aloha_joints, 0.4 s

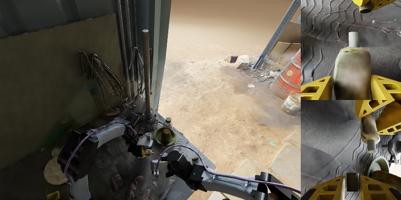R joints 55 78 31 7 10 -56, 228 -32 84, 57 52 -64, 72 7 69, 13. L joints -27 108 73 -49 38 73, 270 56 75, -21 -59 -78, -97 23 9, 38. Camera -95 25 867, 69 2 -73, 4 -100 2
[-0.476, 1.876, 1.266, -0.855, 0.668, 1.267, 0.41, 0.963, 1.366, 0.547, 0.115, 0.175, -0.982, 0.14]

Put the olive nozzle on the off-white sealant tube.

[-0.480, 1.885, 1.287, -0.896, 0.709, 1.271, 0.00, 0.969, 1.346, 0.582, 0.087, 0.219, -1.007, 0.00]
